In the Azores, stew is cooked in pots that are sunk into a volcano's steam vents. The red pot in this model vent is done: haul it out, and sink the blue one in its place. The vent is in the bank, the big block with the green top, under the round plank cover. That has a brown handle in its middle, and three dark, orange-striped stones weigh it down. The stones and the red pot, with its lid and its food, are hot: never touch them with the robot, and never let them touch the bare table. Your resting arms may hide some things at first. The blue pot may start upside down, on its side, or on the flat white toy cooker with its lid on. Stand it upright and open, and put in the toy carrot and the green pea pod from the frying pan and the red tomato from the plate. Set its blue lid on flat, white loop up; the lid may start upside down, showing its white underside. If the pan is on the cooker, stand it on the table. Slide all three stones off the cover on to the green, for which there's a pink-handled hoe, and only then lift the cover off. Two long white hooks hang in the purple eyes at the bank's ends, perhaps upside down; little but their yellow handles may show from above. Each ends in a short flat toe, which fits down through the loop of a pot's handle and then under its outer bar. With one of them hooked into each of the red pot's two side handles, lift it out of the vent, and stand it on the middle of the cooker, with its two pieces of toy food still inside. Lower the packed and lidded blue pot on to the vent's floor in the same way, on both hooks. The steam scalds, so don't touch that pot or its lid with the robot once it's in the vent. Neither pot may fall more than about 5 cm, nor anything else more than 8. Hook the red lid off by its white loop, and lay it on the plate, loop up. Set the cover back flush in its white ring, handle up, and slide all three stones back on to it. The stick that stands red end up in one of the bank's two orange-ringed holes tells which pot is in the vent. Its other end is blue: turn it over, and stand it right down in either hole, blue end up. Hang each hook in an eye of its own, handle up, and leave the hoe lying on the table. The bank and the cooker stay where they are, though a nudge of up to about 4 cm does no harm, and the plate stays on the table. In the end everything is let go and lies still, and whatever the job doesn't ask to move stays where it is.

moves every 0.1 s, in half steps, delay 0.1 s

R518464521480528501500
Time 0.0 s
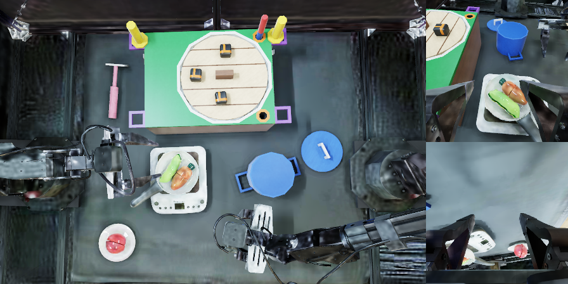C584 R511701212447585501481488403062 L467673257586550508490501599061

R535430544462556503500
R542402559448574506500
R543402567444580506500
R555430568446580500500
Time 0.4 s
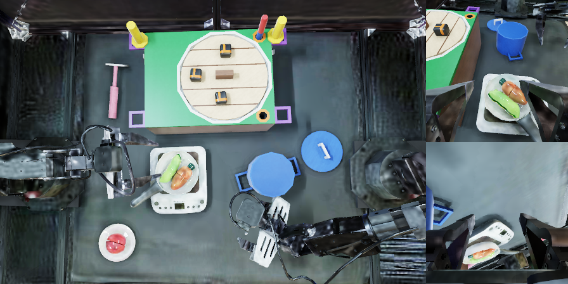C584 R518691219446584498452468419062 L467673257586550508490501599061

R567460567447580492500
R571480567449580488500
R571490567449580486500
R571500563449580486500
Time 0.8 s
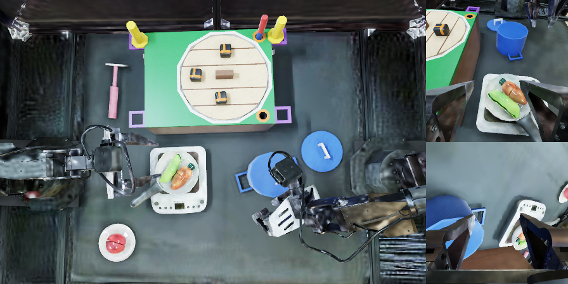C584 R529684230449586496420451465062 L467673257586550508490501599061

R569506563451580486500
R566514559453580485500
R566518557453582485500
R564526556455582483500
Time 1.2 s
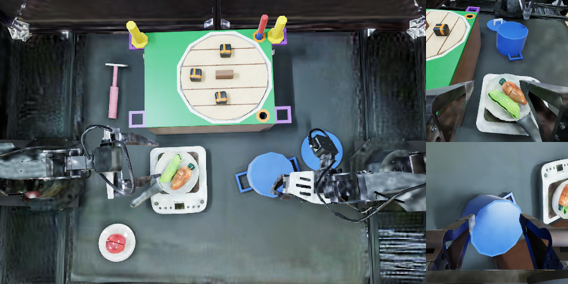C584 R540685240454588494412455515062 L467673257586550508490501599061

R562530554455582483500
R560534552455584483500
R558534548455584483500
R549528547455586485500
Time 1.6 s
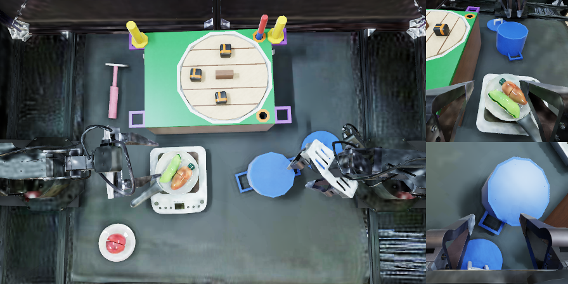C584 R553690250459591490434478572062 L467673257586550508490501599061

R543526545455586489500
R520540527471556492500
R501558510486526495500
R486570495496506498500
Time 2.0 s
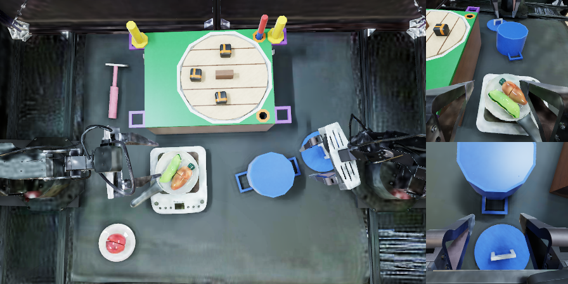C584 R558695257459590489470498595062 L467673257586550508490501599061

R483574493
R491550493
R498526496
R502512496
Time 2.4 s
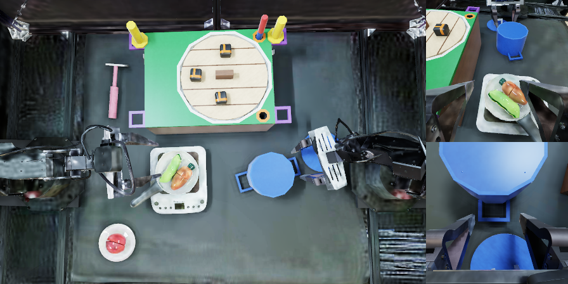C584 R556704256458590489471498596062 L467673257586550508490501599061

R504510498
R506508496
R504508498
R504506498
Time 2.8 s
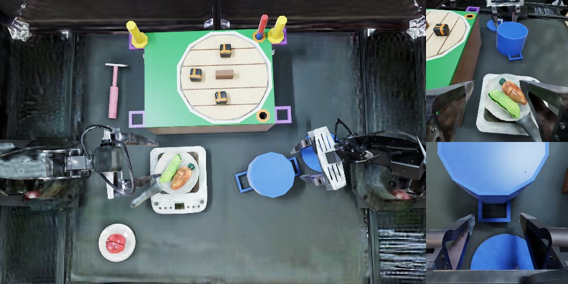C584 R556705256458590489472499596062 L466673257586550508490501599061

R504506498
R504506498
R502506498
R502506498
R504506498
R504506498
R504506498
R504506498
R504506498
R502504498
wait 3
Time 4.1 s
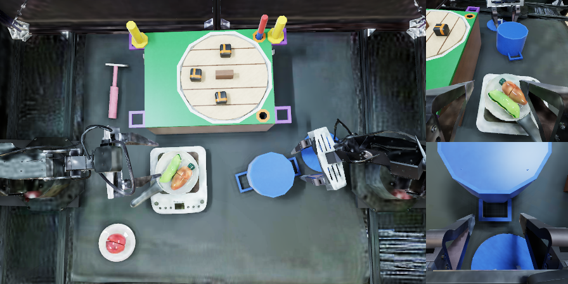C584 R556705256459590488471499596062 L466673257586550508490501599061

R496512498
R492524497
R490532497
R492532495498500498500
R492532497
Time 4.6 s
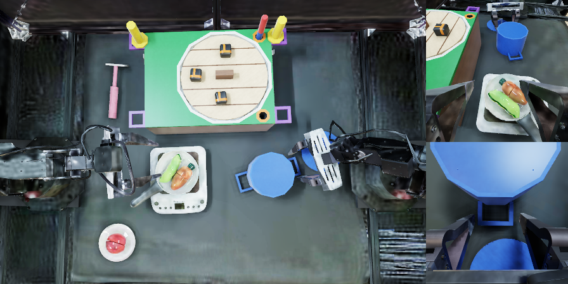C584 R554709255459591488471500596062 L466673257586550508490501599061

R492532497
R494520498
R498510498
hold
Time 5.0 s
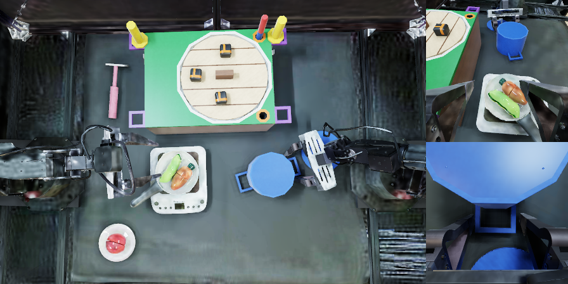C584 R553714255460591487470501595062 L466673257586550508490501599061

hold
R502502500502500500460
R502502500502500500460
R500500500500500500460
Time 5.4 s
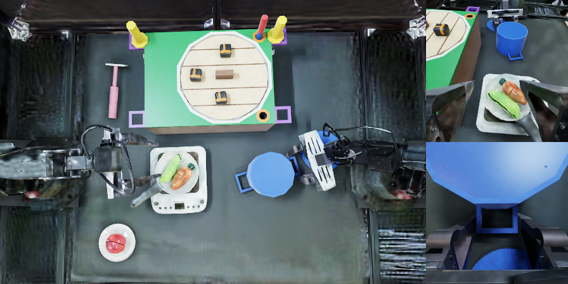C584 R553714255460591487471500596050 L466673257586550508490501599061

R500500500500500500460
R502500498500500498460
R502476500
R502450500
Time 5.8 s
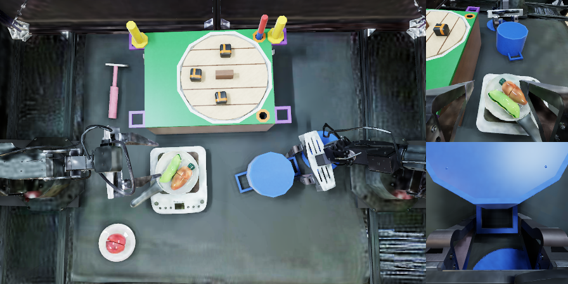C584 R553714254460591487472501596050 L466673257586550508490501599061

R496420502
R492404505504496504490
R482420479481498487490
R470440452458502471490
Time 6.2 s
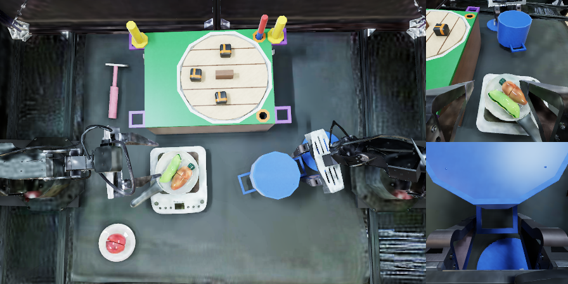C584 R554702253462591485472504596050 L466673257586550508490501599061

R465452430441506460490
R460454425437508458490
R460454423435508459490
R460452423435506459490
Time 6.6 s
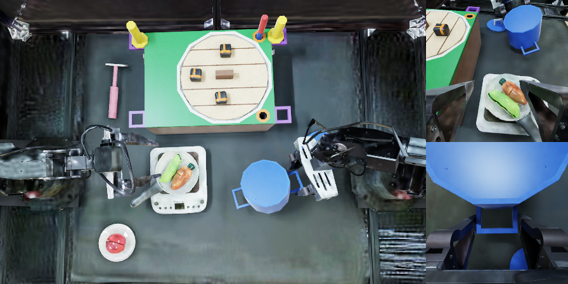C584 R549695242483588456480541589050 L466673257586550508490501599061

R460450421435506457490
R458448421435508457490
R460448419435508457490
R458448421433508459490
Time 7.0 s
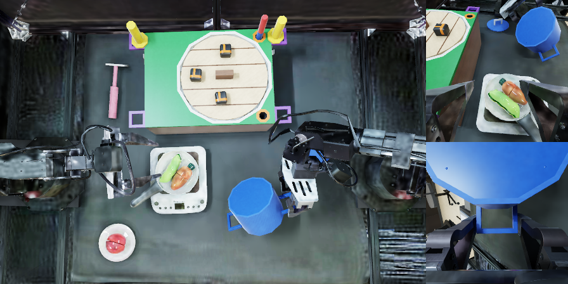C584 R544688228503567426500574567050 L466673257586550508490501599061

R460448421433508457490
R458446423433508457490
R465472438445506466490
R472496452458506475490
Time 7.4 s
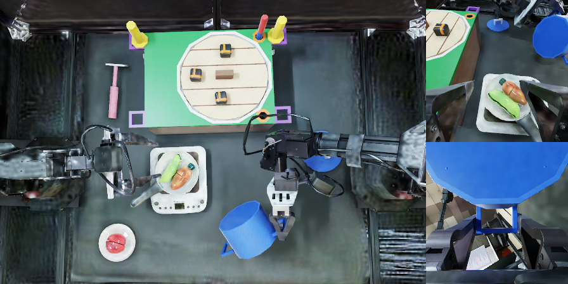C584 R538682214513532406525591534050 L466673257586550508490501599061

R480528475477504486490
R489544489488502495490
R492530499
R494508500
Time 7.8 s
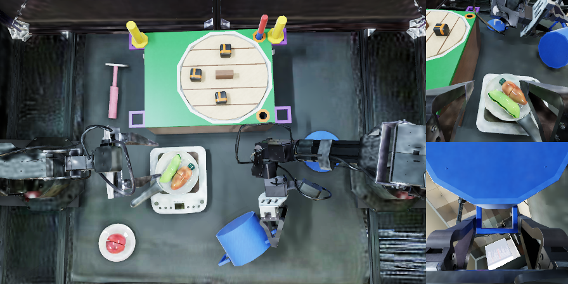C584 R536688210514517403535591521050 L466673257586550508490501599061

R494492500
R494488500
R494488500
R494488500
R494488500
R494488500
R496488500
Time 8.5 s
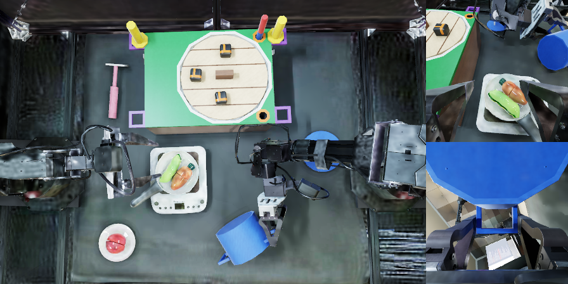C584 R536689210514517402535591521050 L466674257586550508490501599061

R496490500
R496490500
R498490500
R498492500
R498492500
R498492500
R498492500
R500492500
R500492500
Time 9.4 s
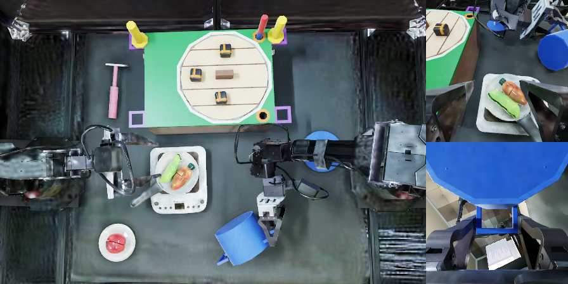C584 R535689210514516402534592520050 L466674257586550508490501599061

R500494500
hold
hold
hold
